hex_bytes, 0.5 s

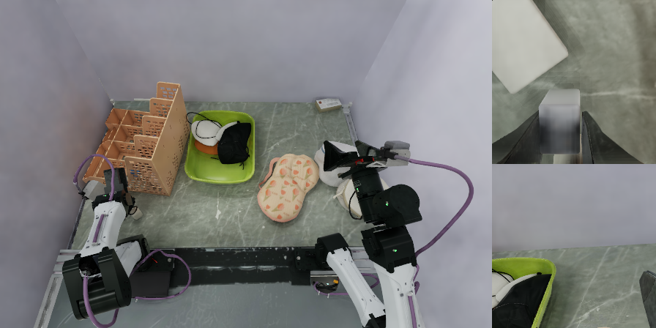R 264 527 384, -15 -20 97, 96 20 19, 90. L -408 908 350, -53 81 25, 34 -8 94, 22. Camera 957, 3 85 52, 100 -4 0

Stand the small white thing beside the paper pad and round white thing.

8008008008008008000007F27FB8107F47F380BFFF
